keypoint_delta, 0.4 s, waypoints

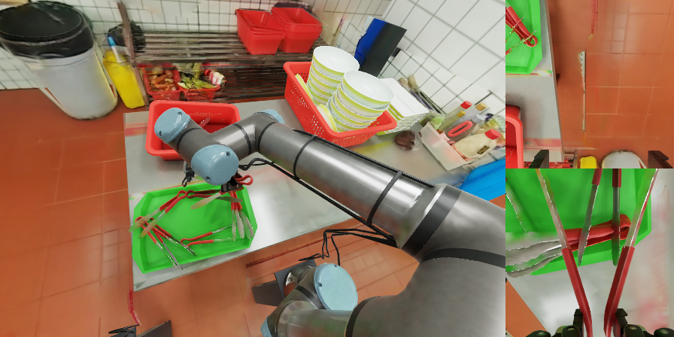R 50 580 322, 54 84 8, -7 -5 100, 29. L -437 341 159, -15 88 45, -94 1 -34, 87. Camera 776, 14 83 54, 99 -17 0

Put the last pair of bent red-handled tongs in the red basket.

R473476641438524506446529448 L500500500496500499504500502
